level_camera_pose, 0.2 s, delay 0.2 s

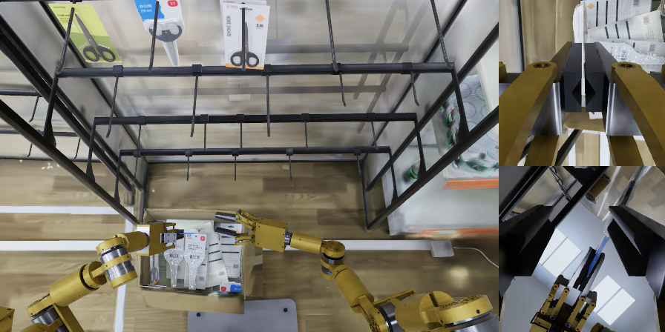R -115 1389 317, -94 21 26, -5 67 -74, 43. L -238 1360 277, 26 93 27, -2 28 -96, 2. Camera 1909, -1 94 35, 100 1 0
R471847329406521526495567426043 L441840319526593527498528404002

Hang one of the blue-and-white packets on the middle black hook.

R471847329406521526495567426045 L444843323528588539497541409000
